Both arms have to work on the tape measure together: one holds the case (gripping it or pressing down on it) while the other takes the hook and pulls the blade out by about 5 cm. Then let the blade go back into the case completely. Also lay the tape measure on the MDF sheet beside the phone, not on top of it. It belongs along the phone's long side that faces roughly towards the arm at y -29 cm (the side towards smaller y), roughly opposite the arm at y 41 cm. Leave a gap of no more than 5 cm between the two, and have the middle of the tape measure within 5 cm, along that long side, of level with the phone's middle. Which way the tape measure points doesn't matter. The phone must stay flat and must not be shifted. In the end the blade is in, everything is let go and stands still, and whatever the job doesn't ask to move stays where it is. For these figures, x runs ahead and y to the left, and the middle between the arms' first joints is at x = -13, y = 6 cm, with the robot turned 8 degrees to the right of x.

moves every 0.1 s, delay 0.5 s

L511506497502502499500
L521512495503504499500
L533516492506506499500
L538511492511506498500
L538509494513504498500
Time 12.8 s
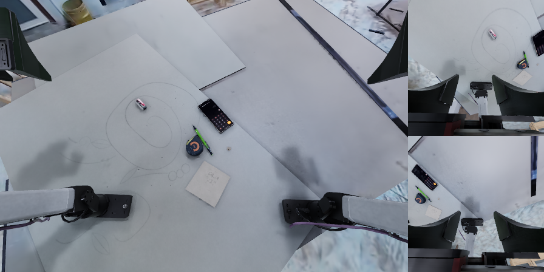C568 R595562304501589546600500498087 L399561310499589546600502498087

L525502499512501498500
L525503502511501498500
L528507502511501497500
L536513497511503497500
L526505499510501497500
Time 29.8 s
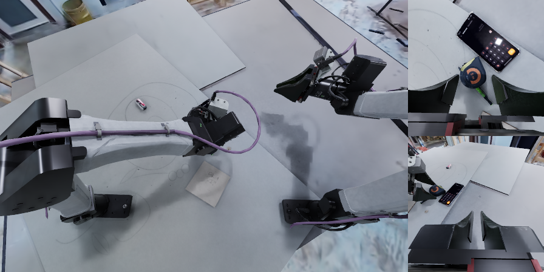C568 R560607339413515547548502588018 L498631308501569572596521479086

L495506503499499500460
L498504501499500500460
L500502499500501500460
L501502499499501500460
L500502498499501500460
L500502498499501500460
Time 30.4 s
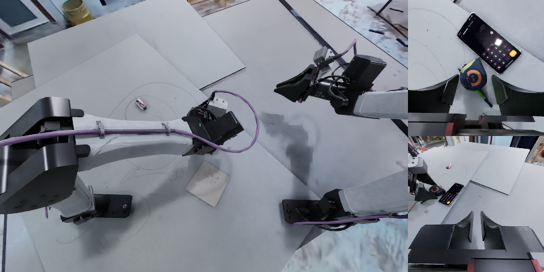C568 R560607339413515547548502588018 L497632310500569572596520480079

L500502498
L500502498
L499495498
L498489497
L498476497
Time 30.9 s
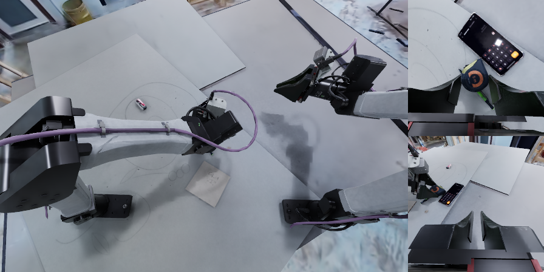C568 R560607339413515547548502588018 L497633310500569572596520481067

L497464497
L503451502499507498490
L509439509499512496490
L514436514502512494490
L525438525504514491490
L533445531504516490490
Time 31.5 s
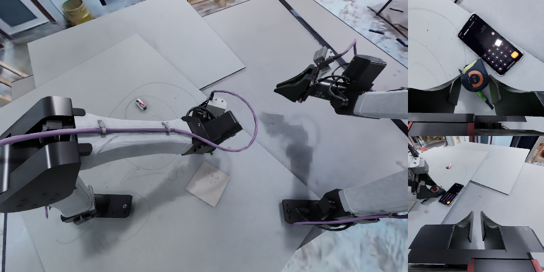C568 R560607339413515547548502588018 L497633310500569572596520480067

L537452534504517490490
R496501501 L542458539505518489490
R493503502 L547467541505520489490
R491503504 L547476538504520490490
R486504506 L547480538504520490490
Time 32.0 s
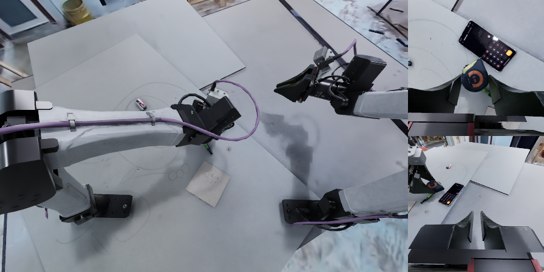C568 R560607339413515547548502588018 L497625312508574567593519468067

R481504509 L549477539504521489490
R479504510 L550472539505520487490
R480505512501503499500 L548470538506519487490
R482504514502504499500 L544470533506518487490
R484503514502504499500 L539470528506516488490
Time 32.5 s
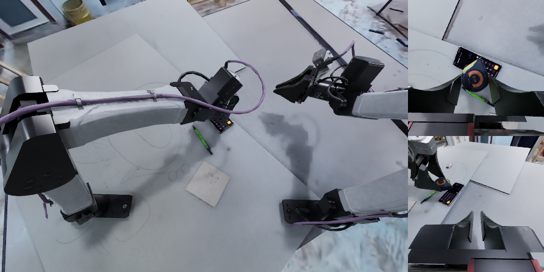C568 R559609339413515547548503588018 L507621324525575561586512450067

R489501512502504499500 L532470521506512490490
R490500512502504499500 L529470518506510490490
R490499513502504499500 L527470517506509491490
R488500512502504499500 L525471517506508491490
R489499512502504499500 L521472517505507492490
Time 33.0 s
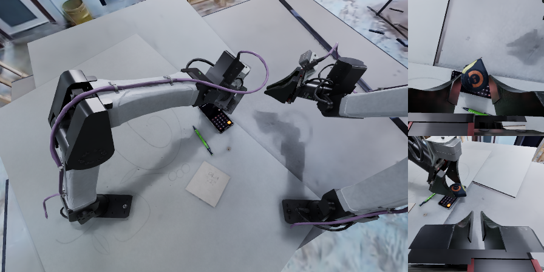C568 R552612341412515544545504589018 L518624336541575552575505434067

R492496512503504499500 L517473514505505493490
R493496513503504499500 L514472511505504494490
R492496513503503499500 L513471508505503494490
R490496513503503499500 L513471508505503494490
R491495514504503499500 L513470508505502494490
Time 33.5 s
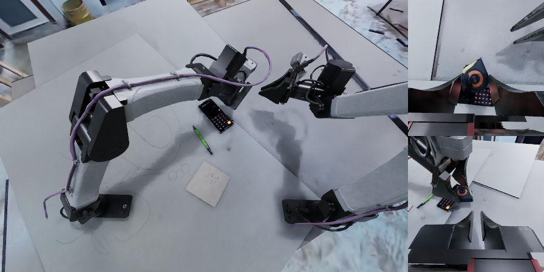C568 R548614342412516544546505589018 L525624340550572548568502427067

R494492514505503499500 L513470509505502494490
R497490514505504499500 L511474508505502494490
R498489514505504499500 L507482505503501496490
R498489513505503499500 L503492502
R497489513504503499500 L502493502
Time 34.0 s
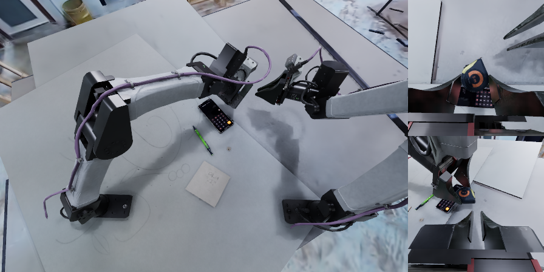C568 R545616342412516544546506589018 L526624341551572546566501425067

R497490511504502499500 L501494502
R499492508503502500500 L501495502
R500496504 L501495502
R501498502 L501495502
L501496501
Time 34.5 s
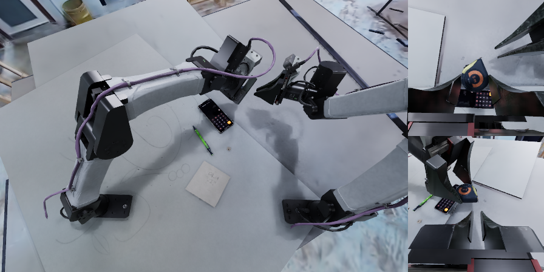C568 R544616343413517546547505588018 L528619343555569548565501424067

L501497501
L500498500
L501497500
L500498500
L500498500
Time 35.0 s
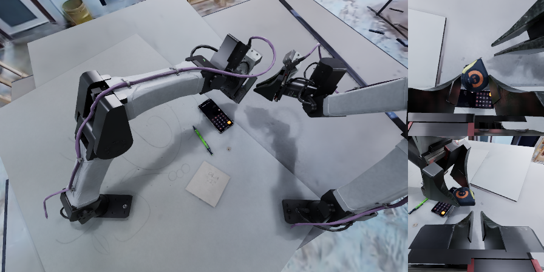C568 R544614345414515548549502587018 L529618343555568548565501424067

L500498500
L500498500
L500498500
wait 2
R495503501500500501500
R490506502501501502500
R486510503501502503500
R484512504501503503500
R486508504500503502500
R490504505500503501500
R493502505
R494502506
R494502506
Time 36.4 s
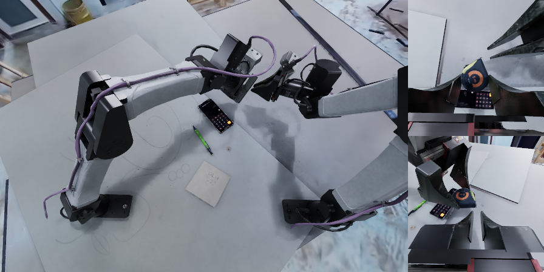C568 R541615346413513548548502588018 L529618343556568548565501424067

R495502505
R496502503
R497502502 L501499498
R497502502500501500482 L502499497
R497501502500501500482 L502498497
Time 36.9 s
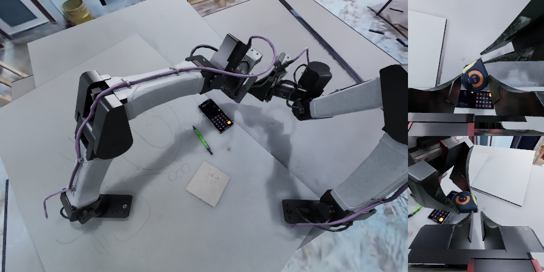C568 R537616348413512548549502587018 L529618343555568548565501424067

R498502501500501500491 L501499498
R497501499 L501498499
R497501499 L501498499
R498501499 L501498500
R498501499 L501498500
